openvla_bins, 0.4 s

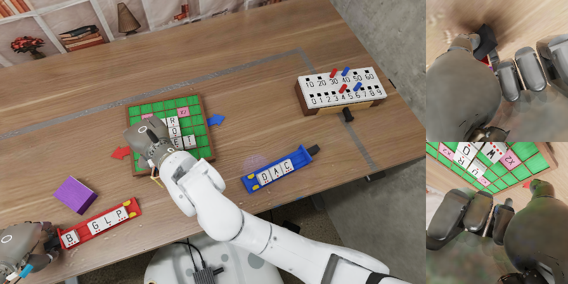R -184 22 735, -10 25 96, 32 92 -21, 40, tips -65 -139 231, -61 -188 232, -30 -138 133, -6 -138 135, 8 -150 123. L -395 255 722, 0 44 90, -48 -79 39, 15, tips -60 153 217, -62 179 220, -35 150 122, -17 156 123, 5 158 114. Camera 783, 0 -44 -90

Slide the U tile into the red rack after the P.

144 89 149 111 138 133 112 128 128 128 128 128 128 128 128 128 128 128 128 128 128 128 128 128 128 128 128 128 28 128 128 128 128 128 128 128 128 128 128 128 128 128 128 128
